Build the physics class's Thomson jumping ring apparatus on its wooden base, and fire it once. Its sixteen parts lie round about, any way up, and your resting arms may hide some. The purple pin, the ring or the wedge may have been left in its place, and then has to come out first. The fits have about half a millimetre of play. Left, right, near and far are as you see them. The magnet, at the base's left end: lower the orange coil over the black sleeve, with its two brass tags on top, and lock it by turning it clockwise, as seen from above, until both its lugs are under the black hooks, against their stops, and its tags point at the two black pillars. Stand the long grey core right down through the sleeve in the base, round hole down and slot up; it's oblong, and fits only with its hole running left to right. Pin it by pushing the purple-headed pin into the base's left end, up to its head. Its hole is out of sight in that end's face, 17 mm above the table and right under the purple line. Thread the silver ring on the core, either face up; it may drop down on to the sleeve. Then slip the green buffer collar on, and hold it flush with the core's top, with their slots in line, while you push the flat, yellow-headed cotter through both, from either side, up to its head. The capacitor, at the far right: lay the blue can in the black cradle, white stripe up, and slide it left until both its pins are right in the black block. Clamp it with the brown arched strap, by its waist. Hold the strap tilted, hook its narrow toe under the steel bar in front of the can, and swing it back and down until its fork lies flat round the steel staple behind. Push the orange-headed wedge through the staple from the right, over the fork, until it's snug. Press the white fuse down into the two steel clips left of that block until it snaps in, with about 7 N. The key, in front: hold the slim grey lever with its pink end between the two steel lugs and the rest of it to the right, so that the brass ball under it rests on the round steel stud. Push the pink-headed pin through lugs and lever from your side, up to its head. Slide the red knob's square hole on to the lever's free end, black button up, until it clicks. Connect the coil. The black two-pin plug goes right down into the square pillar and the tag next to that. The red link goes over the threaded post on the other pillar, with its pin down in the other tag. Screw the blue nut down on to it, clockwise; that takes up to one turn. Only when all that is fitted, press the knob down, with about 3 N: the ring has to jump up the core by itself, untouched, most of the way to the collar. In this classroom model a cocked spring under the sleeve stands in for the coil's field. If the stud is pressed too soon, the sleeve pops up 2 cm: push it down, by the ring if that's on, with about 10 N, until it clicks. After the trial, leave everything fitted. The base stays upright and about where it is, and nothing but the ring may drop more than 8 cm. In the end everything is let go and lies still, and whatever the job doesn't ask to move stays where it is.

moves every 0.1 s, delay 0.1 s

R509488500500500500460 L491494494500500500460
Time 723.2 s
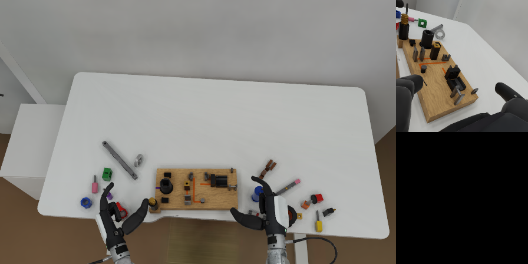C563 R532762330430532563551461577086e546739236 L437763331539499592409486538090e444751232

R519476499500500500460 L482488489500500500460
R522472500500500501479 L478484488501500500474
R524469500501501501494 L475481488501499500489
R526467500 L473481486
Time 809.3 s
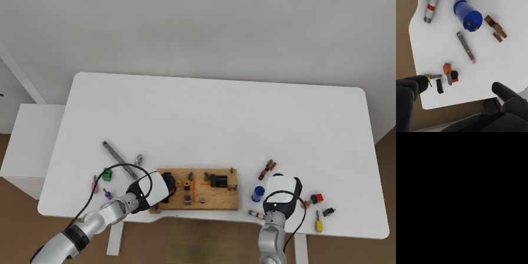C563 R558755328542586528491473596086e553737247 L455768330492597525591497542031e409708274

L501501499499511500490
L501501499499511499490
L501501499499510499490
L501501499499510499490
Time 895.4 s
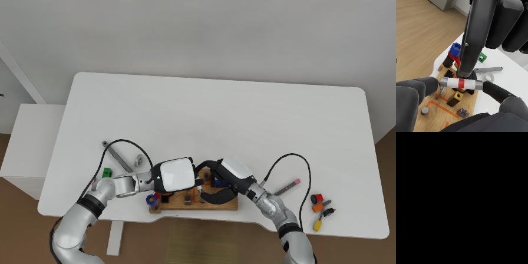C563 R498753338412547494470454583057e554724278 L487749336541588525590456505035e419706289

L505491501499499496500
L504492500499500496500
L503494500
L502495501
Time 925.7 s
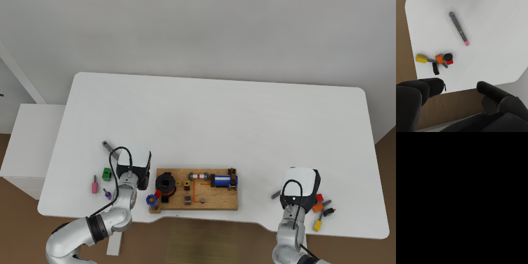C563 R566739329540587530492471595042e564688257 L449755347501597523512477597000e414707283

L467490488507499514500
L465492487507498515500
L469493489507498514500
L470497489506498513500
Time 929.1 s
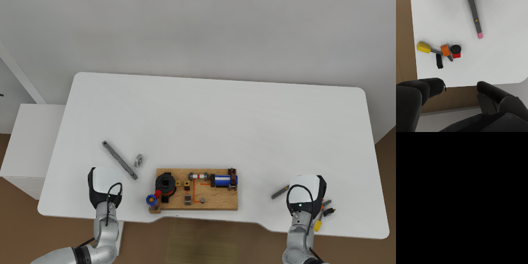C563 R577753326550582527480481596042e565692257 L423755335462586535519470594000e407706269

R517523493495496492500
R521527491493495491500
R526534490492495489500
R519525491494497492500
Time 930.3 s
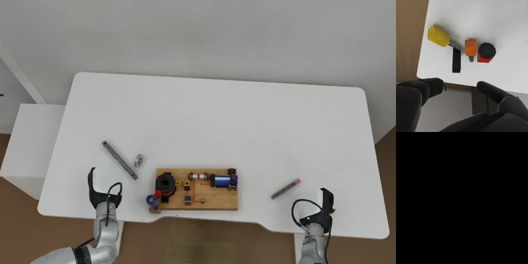C563 R594774322565572524465500594042e567707259 L423756335462586534518471594000e407706269

R507512494497500498500
R507511494
R505511495
R505511496
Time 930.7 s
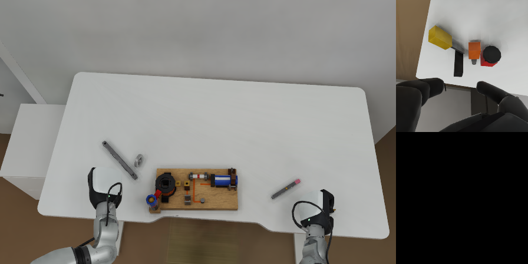C563 R595777322566571524465502594042e566710259 L423756335462586534518471594000e407706269

R504510497
R504508496
R503505496
R502504495
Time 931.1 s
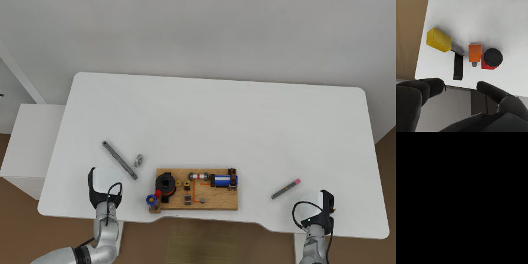C563 R596778322566571524464502593042e566711260 L423756335462586534518471594000e407706269

R501505495
R501505495
R502504495
R502503496
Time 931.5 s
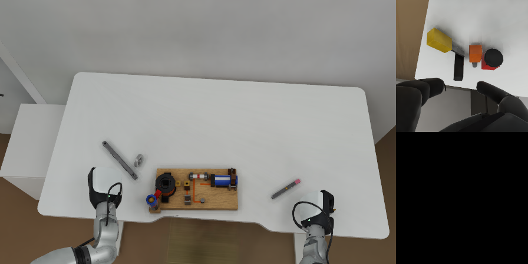C563 R596779322566571523464503593042e566711260 L423756335462586534518471594000e407706269

R501503497
R501501498
hold
hold
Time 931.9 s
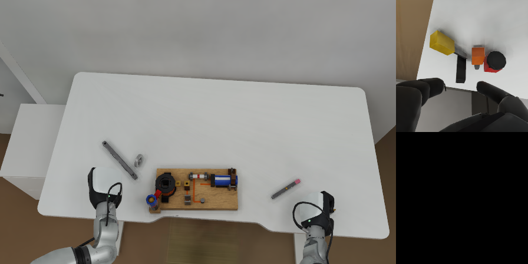C563 R596779321566572522465503594042e566712260 L423756335462586534518471594000e407706269

hold
R508509502
R514518504
R515515503
R514508502
R511507502
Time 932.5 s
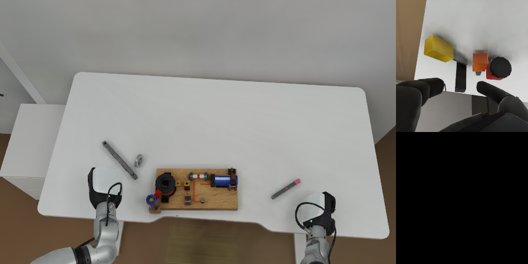C563 R600784322566572522465503594042e564717261 L423756335462586534518471594000e407706269

R508507502
R507504501
R505502501
R502501501
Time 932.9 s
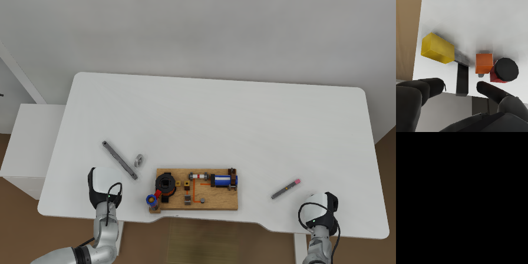C563 R602786323566572522465503594042e563719262 L423756335462586534518471594000e407706269

R501500501500501500460
R500500501501501501460
R500500501501501500490
R500500500500501500490
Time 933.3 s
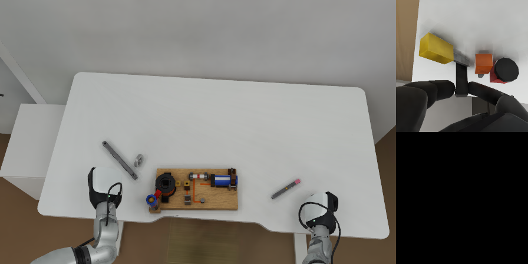C563 R602787323566572522465503594016e563719263 L423756335462586534518471594000e407706269

R500500500500500500490
hold
hold
R500497500
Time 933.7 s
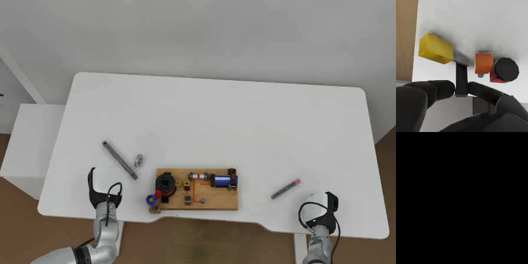C563 R602786323566572522465503594016e563719262 L423756335462586534518471594000e407706269

R500494500
R499490500
R500487500
R500484500
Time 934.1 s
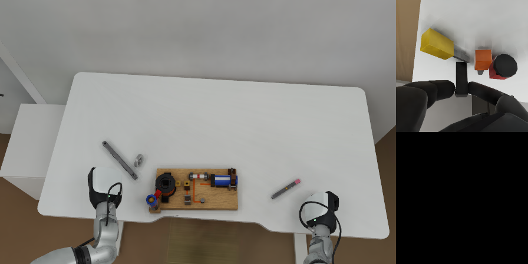C563 R602784323566572522465503594016e564716262 L423756335462586534518471594000e407706269

R499484501
R499490501
R499496501
R500498501
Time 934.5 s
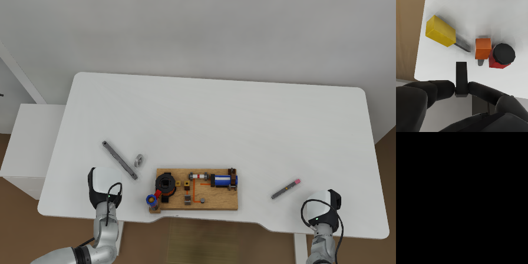C563 R602780323566572522465503594016e565713261 L423756335462586534518471594000e407706269

R501498501
R501497501
R501497501
R501498501
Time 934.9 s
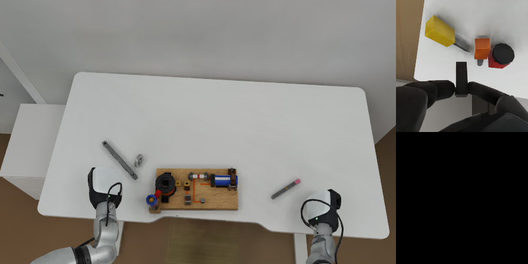C563 R602780323566572522465503594016e565712261 L423756335462586534518471594000e407706269

hold
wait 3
R487493502499501505490
R474486504498501510490
R463485506498501514490
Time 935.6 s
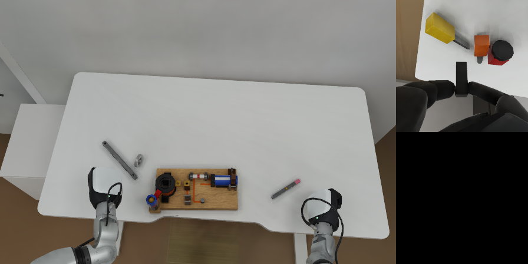C563 R599776323563575520467503594016e566708260 L423756335462586534518471594000e407706269

R455489508498501516491
R453491508498501517491
R454490508498501517491
R454491509498500516491
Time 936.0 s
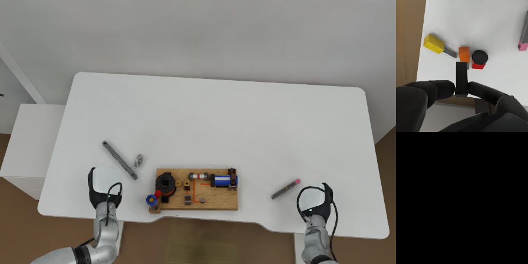C563 R587772325551584517470499595016e566702260 L423756335462586534518471594000e407706269

R452491509498500516491
R453491509498500516491
R453490509498500517491
R453490509499500517491
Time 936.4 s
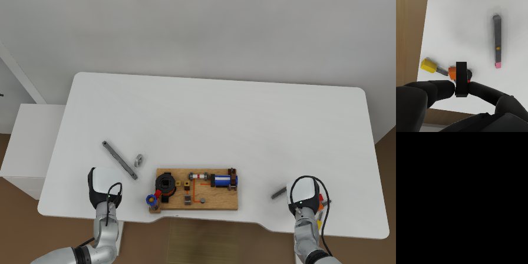C563 R572768328533594513473496596016e566698261 L423756335462586534518471594000e407706269

R453490509499500516491
R453490509499500516491
R454488510499500516491
R455489509499500516491
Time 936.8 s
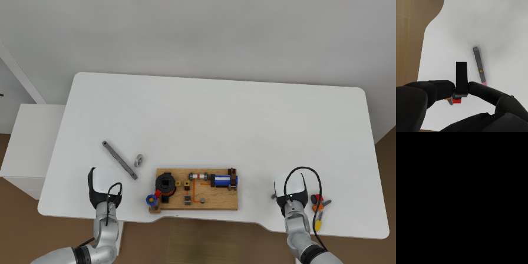C563 R558765330516598510477494597016e566698262 L423756335462586534518471594000e407706269

R454490510499500516491
R453490510499500516491
R456490510500501515491
R455489509500500515491e498515510
